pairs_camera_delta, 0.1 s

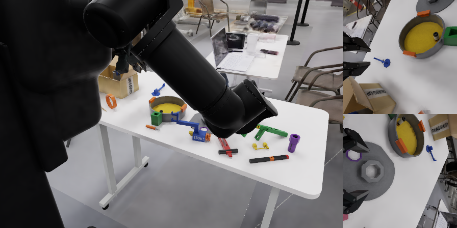R 177 6 1084, -22 25 94, 95 -18 27, 80. L -135 -210 1195, 37 47 80, -93 12 36, 23. Camera 631, -1 -85 -52

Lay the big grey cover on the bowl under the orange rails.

R: position x=-1 y=-1 z=+5 rotation rx=+0.1 ry=-0.2 rz=-0.1 grip=-1 | L: position x=+0 y=+0 z=+0 rotation rx=+0.0 ry=+0.0 rz=+0.0 grip=-1
